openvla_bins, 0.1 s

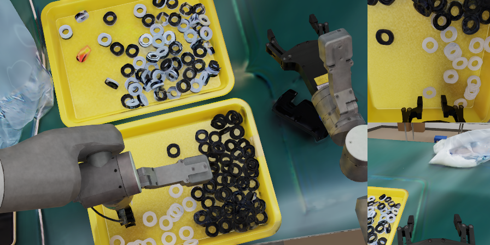R 188 -157 1023, -32 -81 49, 94 -34 5, 70. L -104 140 1055, 0 24 97, 28 93 -23, 33. Camera 1098, 0 -24 -97

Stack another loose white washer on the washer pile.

128 128 128 128 128 128 255 128 128 128 128 128 128 116
